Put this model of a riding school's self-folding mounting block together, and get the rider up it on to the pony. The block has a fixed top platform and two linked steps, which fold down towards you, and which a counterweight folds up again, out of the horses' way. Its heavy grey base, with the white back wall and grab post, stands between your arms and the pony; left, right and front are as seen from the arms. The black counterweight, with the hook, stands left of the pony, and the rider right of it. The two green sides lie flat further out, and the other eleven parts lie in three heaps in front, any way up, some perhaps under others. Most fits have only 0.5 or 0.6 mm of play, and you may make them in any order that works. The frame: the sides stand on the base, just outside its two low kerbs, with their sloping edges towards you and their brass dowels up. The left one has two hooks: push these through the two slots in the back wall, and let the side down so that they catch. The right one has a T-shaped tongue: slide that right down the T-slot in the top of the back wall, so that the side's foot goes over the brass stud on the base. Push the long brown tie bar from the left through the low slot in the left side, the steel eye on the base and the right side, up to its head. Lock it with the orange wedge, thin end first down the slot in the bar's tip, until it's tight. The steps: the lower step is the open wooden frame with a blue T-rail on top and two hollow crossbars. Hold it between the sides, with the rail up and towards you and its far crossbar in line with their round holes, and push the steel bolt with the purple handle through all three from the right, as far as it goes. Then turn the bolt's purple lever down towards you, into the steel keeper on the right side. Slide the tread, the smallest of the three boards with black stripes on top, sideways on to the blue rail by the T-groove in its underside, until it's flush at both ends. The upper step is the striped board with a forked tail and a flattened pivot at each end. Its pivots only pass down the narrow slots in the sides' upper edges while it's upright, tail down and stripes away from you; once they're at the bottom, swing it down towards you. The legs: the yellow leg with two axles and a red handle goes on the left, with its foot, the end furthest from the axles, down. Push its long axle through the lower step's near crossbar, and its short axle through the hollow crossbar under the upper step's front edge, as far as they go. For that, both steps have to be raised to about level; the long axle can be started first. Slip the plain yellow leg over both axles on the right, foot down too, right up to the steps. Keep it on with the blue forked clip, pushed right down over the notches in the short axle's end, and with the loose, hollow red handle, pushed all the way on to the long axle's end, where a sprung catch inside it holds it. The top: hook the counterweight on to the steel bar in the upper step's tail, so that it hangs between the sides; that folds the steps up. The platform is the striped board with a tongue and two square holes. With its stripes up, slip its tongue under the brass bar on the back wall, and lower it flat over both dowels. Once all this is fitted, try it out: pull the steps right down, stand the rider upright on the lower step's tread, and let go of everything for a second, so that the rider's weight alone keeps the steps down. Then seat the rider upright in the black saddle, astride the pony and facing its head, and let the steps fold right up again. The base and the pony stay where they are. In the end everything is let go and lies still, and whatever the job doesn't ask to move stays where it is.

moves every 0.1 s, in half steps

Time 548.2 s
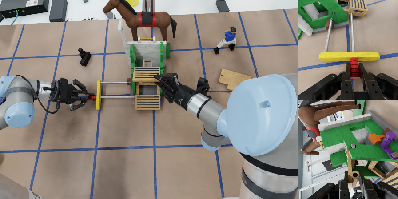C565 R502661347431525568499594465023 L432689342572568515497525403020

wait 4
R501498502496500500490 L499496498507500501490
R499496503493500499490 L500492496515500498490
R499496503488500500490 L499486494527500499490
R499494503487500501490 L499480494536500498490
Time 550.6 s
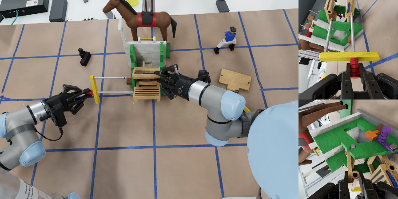C565 R502658349431541559499582442023 L433676342573538557498584446020

L500482509528500500490
L499486507521500500490
L503490505516498500490
L506492503512498500490
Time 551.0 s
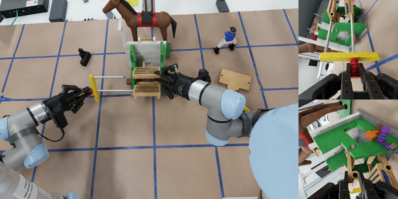C565 R502658349431542559499581441023 L433674343573532560498589454020

L506496503509498500490
L510498501
L510498501
L509500500
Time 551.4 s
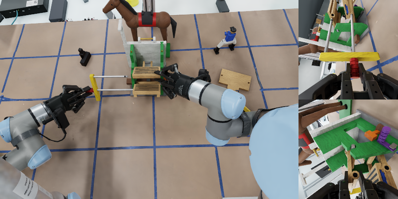C565 R502658349431542559499581441023 L434673343573530562499590457020

L509500500
L509500500
L509500500
L509502500
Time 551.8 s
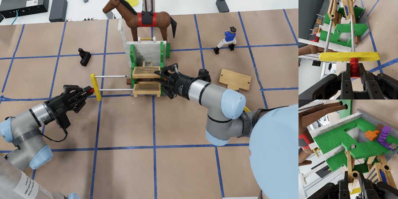C565 R502658349431542559499581441023 L435673343573530562499590457020

L507502501
L507502501
L507502501
L507502501
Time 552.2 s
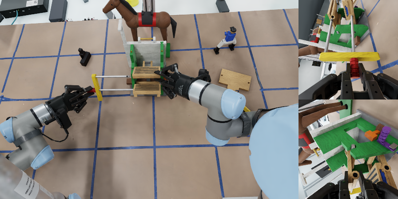C565 R502658349431542559499581442023 L436673343573530562499590457020

L507502501
L507502501
L507502501
L504502500
